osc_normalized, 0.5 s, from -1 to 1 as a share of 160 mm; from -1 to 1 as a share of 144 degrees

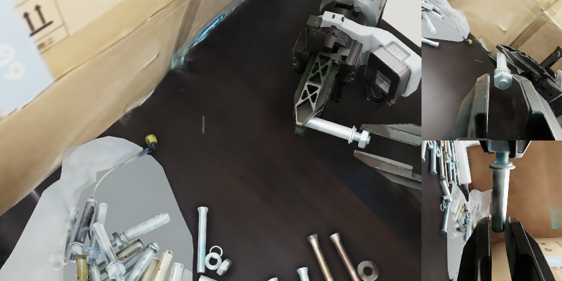R 272 -132 101, 90 44 -1, 8 -13 99, 10. L 245 -72 112, 42 -90 -16, -68 -42 59, 19. Camera 503 12 562, -29 -35 -89, -77 64 0

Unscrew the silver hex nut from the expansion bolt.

[0.000, 0.000, 0.000, 0.000, 0.000, 0.000, 1.00, 0.010, 0.006, 0.007, 0.106, -0.229, -0.031, 0.23]
